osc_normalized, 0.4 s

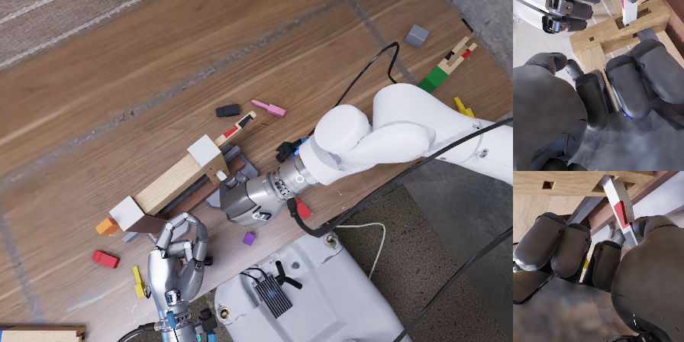R 487 -15 107, 48 13 -87, 12 -99 -8, 10, tips -19 -154 230, -15 -168 230, -4 -138 138, 19 -142 130, 32 -145 124. L 466 67 218, 31 -94 14, 90 25 -36, 0, tips -40 160 222, -40 166 222, -18 138 131, 4 142 127, 22 145 123. Camera 386 2 768, 18 -11 -98, -54 -84 0

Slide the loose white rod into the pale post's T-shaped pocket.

[-0.001, -0.001, -0.024, 0.000, 0.000, 0.000, 1.00, 0.000, 0.000, 0.000, 0.000, 0.000, 0.000, 0.000, 0.000, 0.000, 0.000, 0.000, 0.000, 0.000, 0.000, 0.000, 0.000, 0.000, 0.000, 0.000, 0.000, 0.000, 0.96, 0.000, 0.000, 0.000, 0.000, 0.000, 0.000, 0.000, 0.000, 0.000, 0.000, 0.000, 0.000, 0.000, 0.000, 0.000]
